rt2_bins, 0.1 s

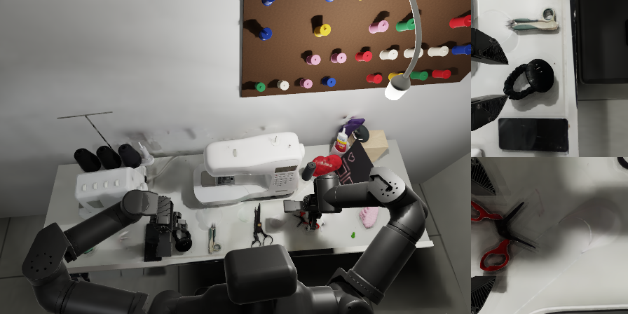R 357 -275 4, -1 0 -100, 100 -3 -1, 97. L 293 264 148, 0 0 -100, 1 100 0, 42. Camera 20 45 1293, 45 -2 -89, -5 -100 -1

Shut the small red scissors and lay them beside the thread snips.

0 128 128 127 128 128 128 25 128 128 128 128 128 128 154
